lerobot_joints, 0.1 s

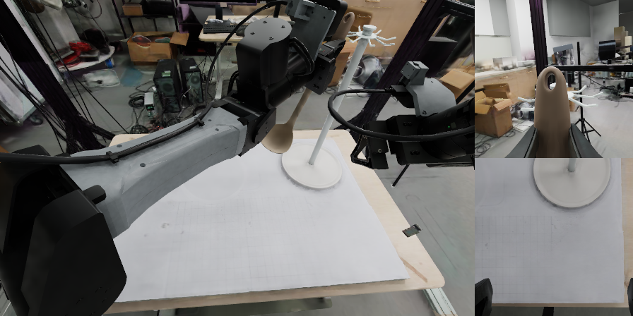R joints -12 76 98 -85 -7 -12, 269 -270 308, 46 2 -89, 2 -100 -1, 98. L joints -41 116 103 28 12 1, 444 -200 421, 58 -78 25, -79 -61 -7, 21. Camera 51 -1 554, 66 -5 -75, -5 -100 3
{"right_j1.pos": -12.1, "right_j2.pos": 75.9, "right_j3.pos": 97.6, "right_j4.pos": -84.7, "right_j5.pos": -6.6, "right_j6.pos": -11.7, "right_grip.pos": 100, "left_j1.pos": -40.8, "left_j2.pos": 115.7, "left_j3.pos": 102.6, "left_j4.pos": 27.8, "left_j5.pos": 12.0, "left_j6.pos": 0.6, "left_grip.pos": 21}

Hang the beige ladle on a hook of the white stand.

{"right_j1.pos": -12.1, "right_j2.pos": 75.9, "right_j3.pos": 97.6, "right_j4.pos": -84.7, "right_j5.pos": -6.6, "right_j6.pos": -11.7, "right_grip.pos": 100, "left_j1.pos": -41.4, "left_j2.pos": 119.8, "left_j3.pos": 103.6, "left_j4.pos": 28.3, "left_j5.pos": 11.9, "left_j6.pos": 0.5, "left_grip.pos": 0}
